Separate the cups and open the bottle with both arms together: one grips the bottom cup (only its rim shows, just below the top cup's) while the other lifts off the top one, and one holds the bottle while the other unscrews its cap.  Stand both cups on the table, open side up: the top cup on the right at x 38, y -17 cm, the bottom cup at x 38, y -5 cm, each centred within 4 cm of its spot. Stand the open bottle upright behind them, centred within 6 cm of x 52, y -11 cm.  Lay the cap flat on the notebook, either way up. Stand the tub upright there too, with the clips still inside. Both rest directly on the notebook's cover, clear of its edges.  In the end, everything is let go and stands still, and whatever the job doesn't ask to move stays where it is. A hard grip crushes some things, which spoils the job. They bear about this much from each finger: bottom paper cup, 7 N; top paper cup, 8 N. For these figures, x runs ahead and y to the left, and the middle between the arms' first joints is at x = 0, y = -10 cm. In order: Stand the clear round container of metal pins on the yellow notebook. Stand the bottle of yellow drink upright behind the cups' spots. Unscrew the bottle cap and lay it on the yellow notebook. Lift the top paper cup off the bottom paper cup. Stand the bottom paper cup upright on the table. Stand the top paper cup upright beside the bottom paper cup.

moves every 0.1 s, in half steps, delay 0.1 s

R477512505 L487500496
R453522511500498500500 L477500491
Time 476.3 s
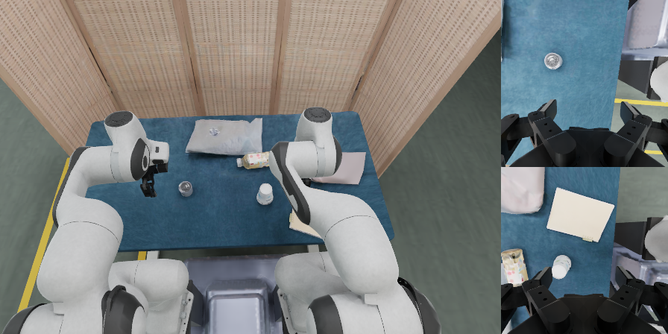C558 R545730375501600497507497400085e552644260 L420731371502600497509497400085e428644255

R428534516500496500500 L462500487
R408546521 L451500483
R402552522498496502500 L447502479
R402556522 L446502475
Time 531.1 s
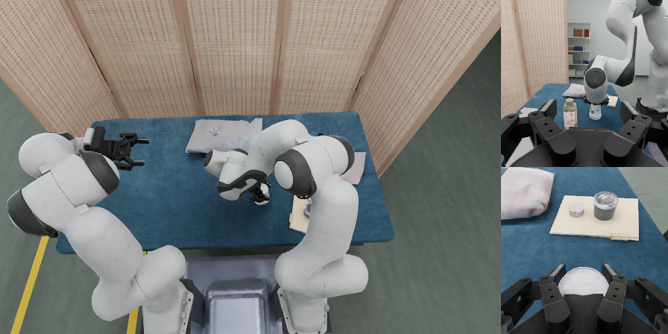C558 R520790392571570495492501400051e539656347 L411725402599512503503500400085e401648323

R414484474498486500500
R421490473497488508500
R430496474497490519500
R456500478496494531500
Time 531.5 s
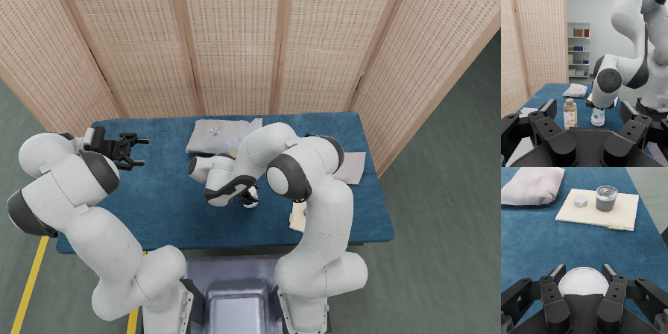C558 R508788389570571502502501400051e536655345 L411725402599512503503500400085e401648323

R482502484496496543500
R514502488495498553500
R539500488496498559500
R553498487496498559500
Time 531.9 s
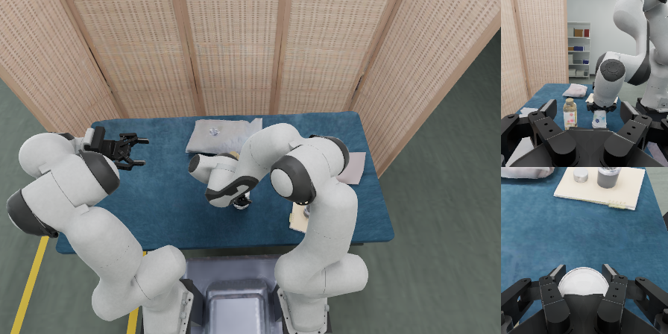C558 R503791390552585501502500400051e540651341 L411725402599512503503500400085e401648323

R556498482498498559500
R552500479500498559500
R547504477502498558500
R544506480502498556500
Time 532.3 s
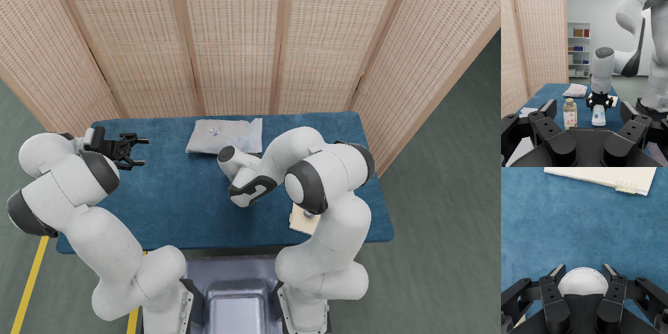C558 R509792390524597499502498400051e548645333 L411725402599512503503500400085e401648323

R544508482502498556500
R540512486504498556500
R539514488504498556500
R537518491506498556500
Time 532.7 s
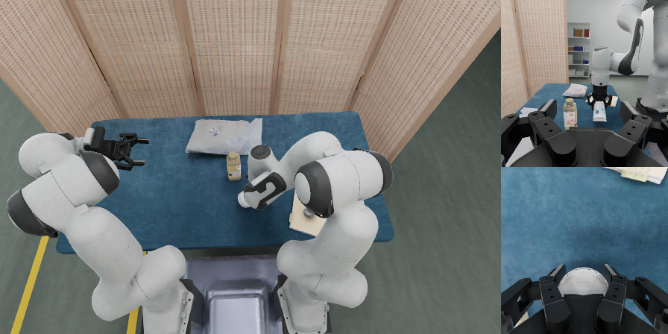C558 R513794389498600497502497400051e554644330 L411725402599512503503500400085e401648323

R529524492504498560500
R521528493505500562500
R512530496503500566500
R502524498502502570500 L526498496
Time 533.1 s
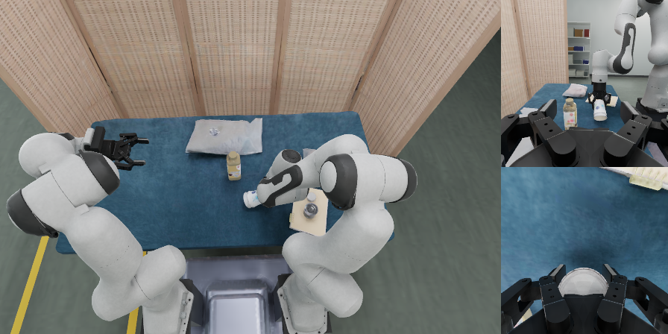C558 R520798388472596496504497400051e574650332 L411725402599512503503500400085e401647323

R494516501502502572500 L551496491
R487498506505504568500 L579494487
R484482512507502562500 L596490482
R484470514508502555500 L602488480
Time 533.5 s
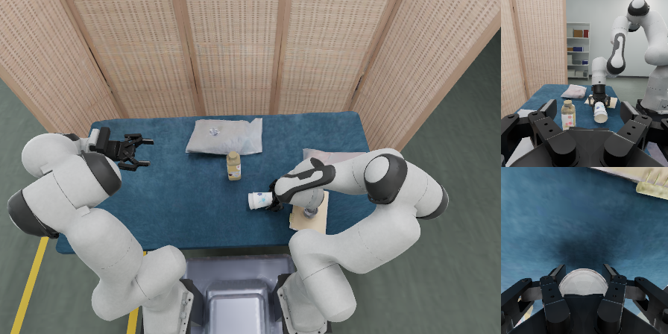C558 R521801386448585495503496400051e597662332 L417726402599511503503499400085e403646322

R478446515507500550500 L604486477
R474428516507500548500 L604486475
R470416514506500544500 L600486476
R472410514506502544500 L599486474
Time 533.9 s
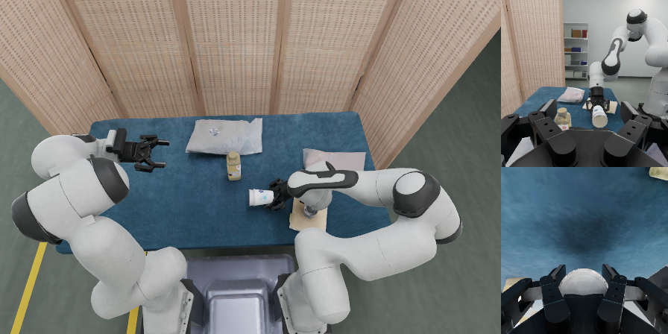C558 R518795386428570495504496400051e615675322 L433725399599511502502500400085e410642316

R471408512506502544500 L599486474
R473408510506504544500 L598488476
R473406508506504546500 L598488476
R475404508504504546500 L600488476
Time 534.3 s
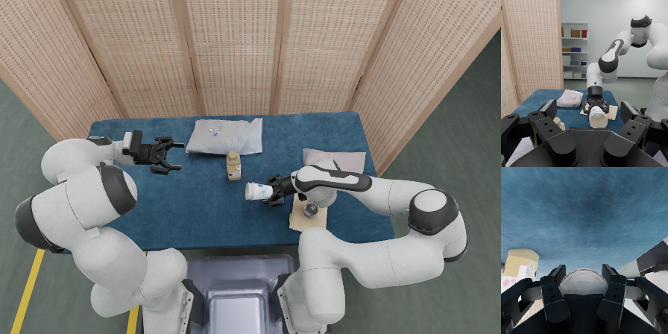C558 R514785387419558494505497400051e622683315 L446724397599511502502500400085e415640311

R475406508504504546500 L598488476
R475404510504504546500 L598486476
R475402510504504546500 L598486478
R477402509504506546500 L596486478
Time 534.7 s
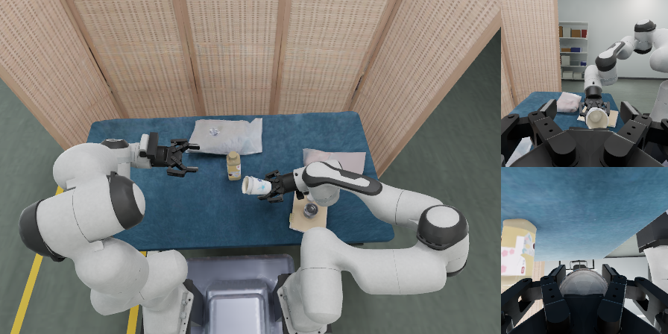C558 R510773387408539494505496400051e627693307 L462723394599511502503500400085e421638305

R479402509504506546500 L596486478
R479400509504506546500 L598486478
R481402509506506546500 L594486479
R481396509505506548500 L592488481
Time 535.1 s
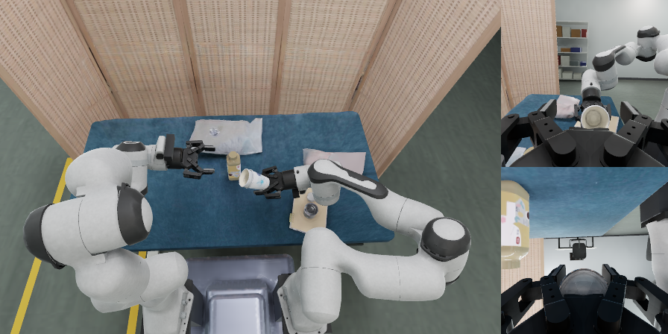C558 R506763387403523494506496400051e630702304 L474722391599511503503500400085e425637300

R483398508504506546500 L585488484
R485404510504506544500 L573488488
R493426509504506532500 L549490491
R497434510506506527500e502530486 L538490495
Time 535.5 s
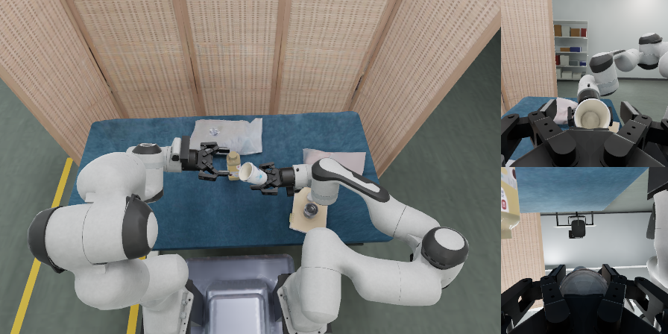C558 R502751387400504494506497400051e632712302 L486722389599512503503500400085e428636297

R499442508505506523500e500514488 L530490498
R501448506505506522500 L528490500
R501456506504506518500 L528490500
R501462506504506516500 L526492500
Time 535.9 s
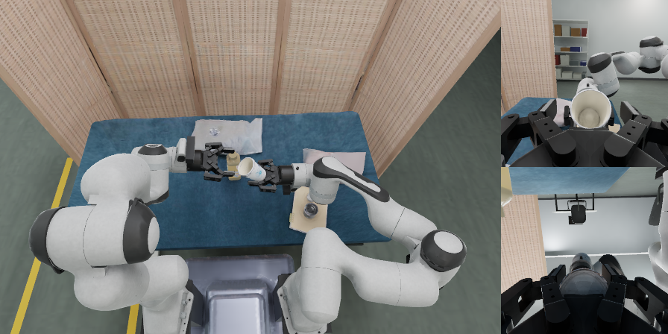C558 R500744388400492494506498400051e632717301 L491722389599512503503500400085e429636296

R501464506504506516500e500488498 L524492501
R501464504504506514500e500482500 L522490501
R501468504504504512500 L522490501
R500476502505504507500 L522490501
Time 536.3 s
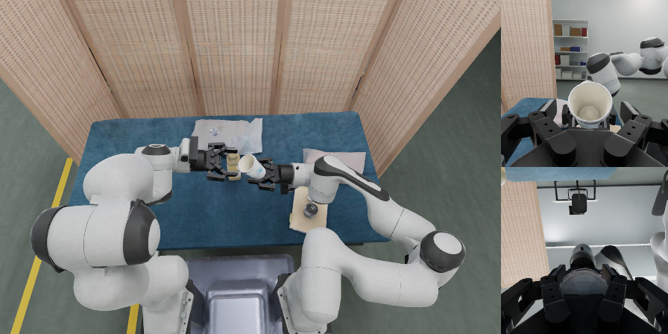C558 R500740389401485495505498400051e632718302 L493722389599512503503500400085e430636295

R500484502505504503500 L518490499
R500488502505504503500e498474502 L514490500
R502490502e500474502 L510490501
R502492502 L508490501
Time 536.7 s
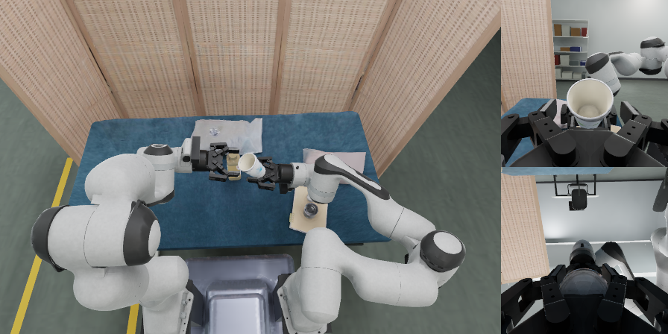C558 R499738388402482496505498400051e632718302 L494722389599512503503500400085e430636295

R502498502 L508490501
R504500501503502495500 L508490501
L506492501
L502496502
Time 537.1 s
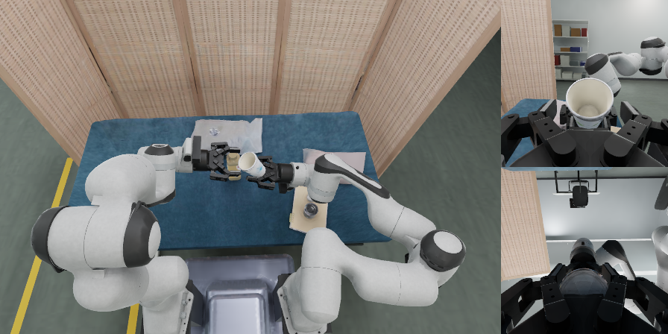C558 R499737389402481496504499400051e632717302 L495721389599512503503500400085e430636295

hold
R499502496
hold
hold
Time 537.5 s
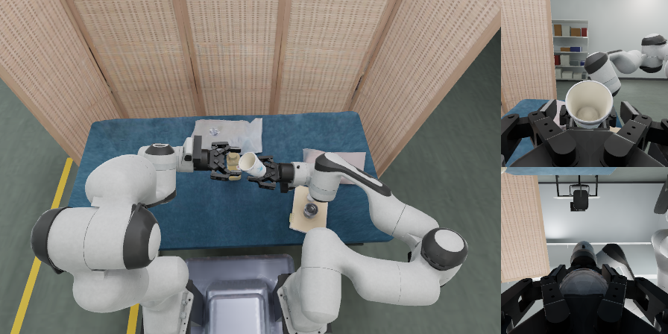C558 R500738389401484496504500400051e632714302 L495721389599512503503500400085e430636294

R498498498
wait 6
L512500498
L524498499502500502500
L540496500
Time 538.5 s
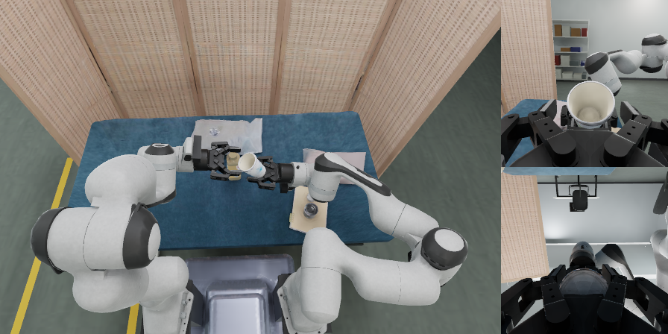C558 R500738388401484496504500400051e632713303 L496721389599512503503500400085e430636294

L546494500505500503500
L548494499505500505500
L535494501505500505500
L529492502505500505500
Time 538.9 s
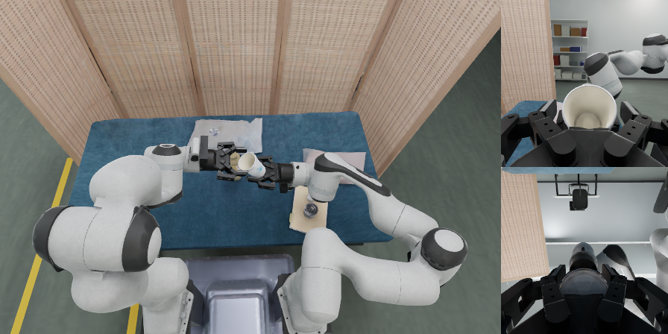C558 R499737388402483496504500400051e632714303 L502721389599512503503500400085e431636294

L525492503505500503500
L523492503
L525492503505498503500
L525492503505498505500
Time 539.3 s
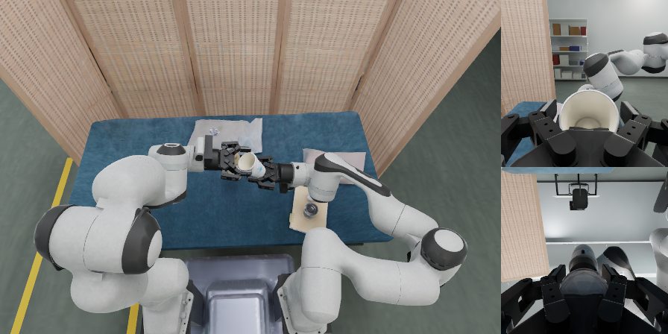C558 R499738388402483496504499400051e632714302 L505720389599513503503502400085e431636294

L525492503505498505500
L522492501505500503500
L516492500
L510494501
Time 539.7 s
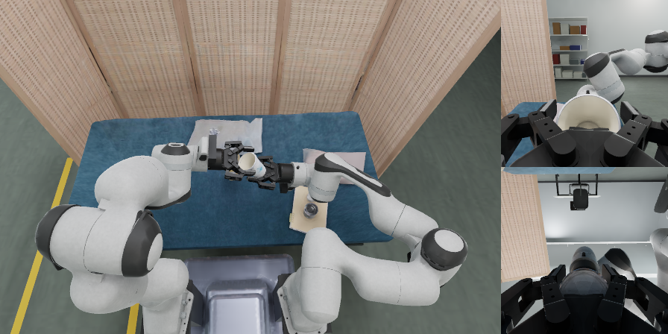C558 R500738389402483496504499400051e632714302 L508720389599514503503502400085e432636293

L506494503
L505494503
L505494503
L504496501
L502496502
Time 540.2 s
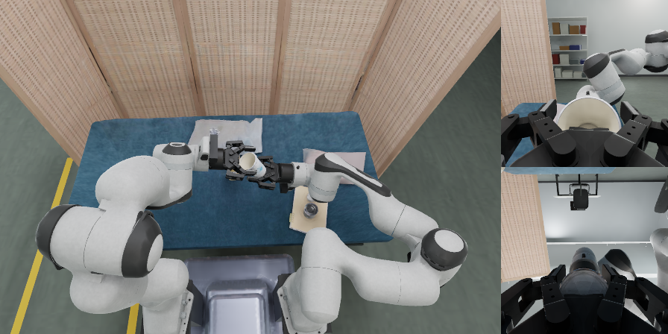C558 R500738389402483496504499400051e632714302 L509719389599514503503503400085e432636293

hold
L496498501
L494500501
L496500501
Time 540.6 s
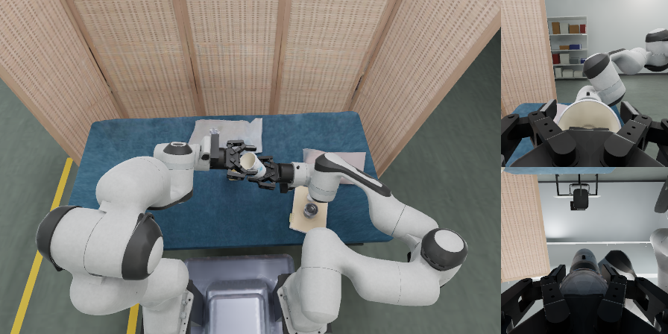C558 R500738389402483496504499400051e632714302 L509719389599515504503504400085e432636292

hold
hold
hold
hold
L500500498500500500484
